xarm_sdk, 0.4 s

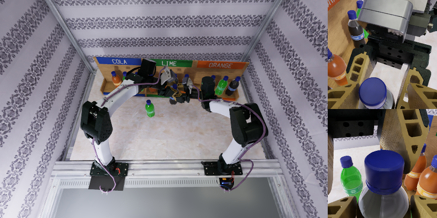R 383 -56 186, 25 96 -14, 97 -25 -1, 54. L 375 -50 232, 7 -89 -45, -100 -9 3, 49. Camera -104 1 848, 49 1 -87, 0 -100 -1
right.set_servo_cartesian([383.3, -55.6, 185.8, -177.2, -81.8, 72.5])
right.set_gripper_position(481)
left.set_servo_cartesian([374.8, -49.7, 231.8, 176.4, -63.1, -81.4])
left.set_gripper_position(434)

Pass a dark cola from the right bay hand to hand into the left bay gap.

right.set_servo_cartesian([383.7, -55.9, 185.1, -176.3, -81.7, 71.3])
right.set_gripper_position(118)
left.set_servo_cartesian([385.9, -55.4, 227.0, 176.5, -63.5, -80.3])
left.set_gripper_position(62)
